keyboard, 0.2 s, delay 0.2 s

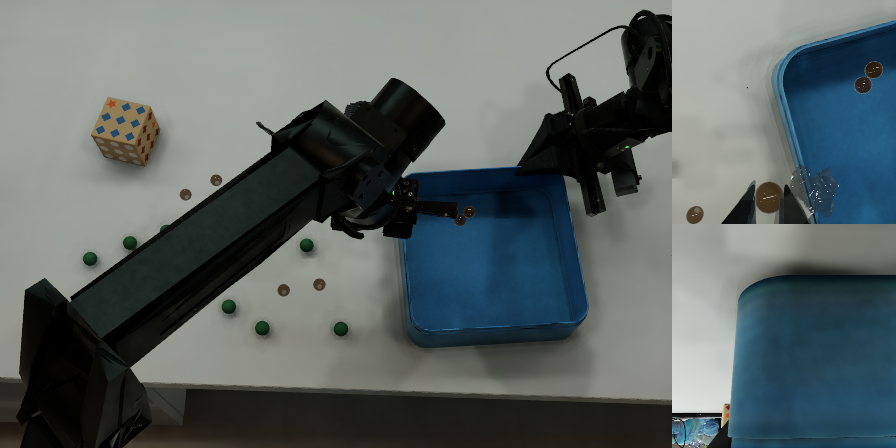R 199 817 429, -66 75 -4, 6 -1 -100, 3. L 33 775 351, 17 96 23, 97 -13 -21, 13. Camera 872, -2 91 40, 100 2 0

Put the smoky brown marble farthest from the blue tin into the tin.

R> x3 L> d25 f12 w3 i1 l1 x13
